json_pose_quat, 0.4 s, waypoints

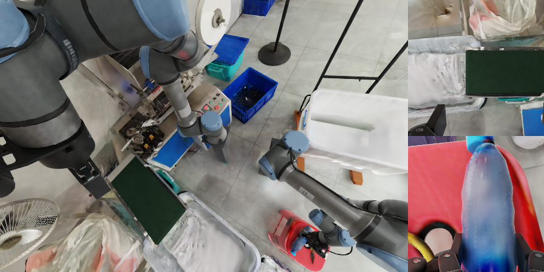R -436 -511 367, -35 27 -90, 42 90 11, 49. L -423 288 1360, -43 23 -87, 35 94 7, 87. Camera -344 -23 1658, 29 30 -91, 35 -92 -19
{"right": {"position": [-0.436, -0.511, 0.367], "rotation": [0.202, -0.197, -0.954, -0.099], "gripper": 0.049}, "left": {"position": [-0.423, 0.288, 1.360], "rotation": [0.240, -0.162, -0.954, -0.078], "gripper": 0.087}}

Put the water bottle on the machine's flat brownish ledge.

{"right": {"position": [-0.377, -0.550, 0.454], "rotation": [0.203, -0.197, -0.954, -0.098], "gripper": 0.008}}
